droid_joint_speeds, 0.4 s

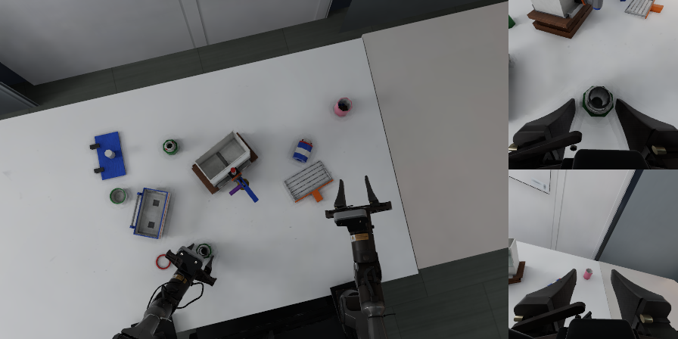R joints -6 54 -23 -5 -18 -15, 323 -343 277, 98 -15 -15, -9 -94 34, 60. L joints -35 96 -15 15 -31 -10, 237 107 20, 50 -48 -72, -69 -72 0, 69. Camera 237 -64 1499, 15 -3 -99, -22 -98 0

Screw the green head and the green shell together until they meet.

[0.00, 0.00, 0.00, 0.00, 0.00, 0.00, 0.40, 0.00, 0.01, 0.00, 0.00, 0.00, 0.00, 0.31]
